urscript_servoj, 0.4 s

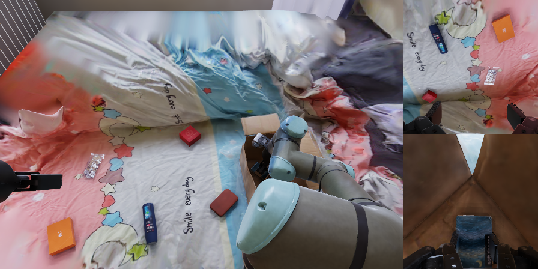R joints 71 -58 99 -134 -81 110, 658 -280 28, 11 14 -98, 78 -62 0, 42. L joints 72 -127 112 -105 -82 -15, 375 298 438, 50 0 -86, 0 100 0, 88. Camera 121 -52 916, 63 1 -78, 2 -100 0
servoj([1.2367, -1.0164, 1.7204, -2.3342, -1.4099, 1.9236]) # right
rq_move(133) # right
servoj([1.2585, -2.2152, 1.9514, -1.8245, -1.4324, -0.2612]) # left
rq_move(0) # left

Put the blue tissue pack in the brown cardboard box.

servoj([1.2367, -1.0154, 1.7204, -2.3347, -1.4099, 1.9231]) # right
rq_move(66) # right
